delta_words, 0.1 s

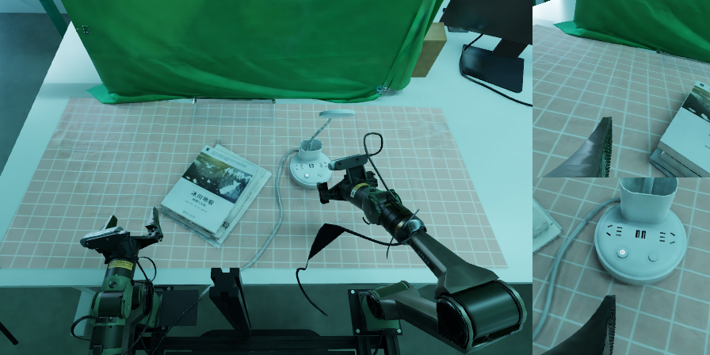R 209 761 420, -18 74 65, 96 0 27, 99. L -314 741 306, -9 23 97, 98 -18 13, 100. Camera 889, 2 87 49, 100 -2 0

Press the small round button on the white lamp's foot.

R right 2 down 5 near 6 tipnear 1 open 1
